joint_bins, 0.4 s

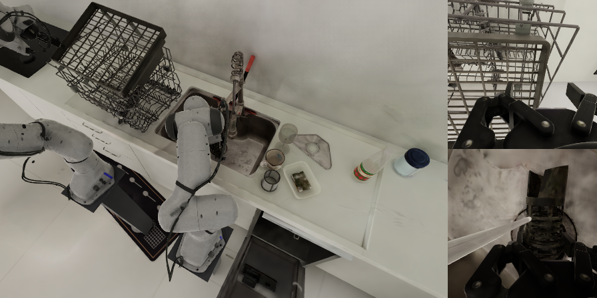R joints 34 68 -6 -91 -27 148 18, 534 -70 19, 5 -35 -94, -58 75 -31, 66. L joints 3 -37 42 -136 6 130 41, 352 653 638, 49 2 -87, 0 100 2, 89. Camera -160 -481 1370, 45 24 -86, 47 -88 0

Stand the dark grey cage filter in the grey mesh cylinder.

171 97 98 99 118 120 172 73 128 128 128 128 128 128 128 255
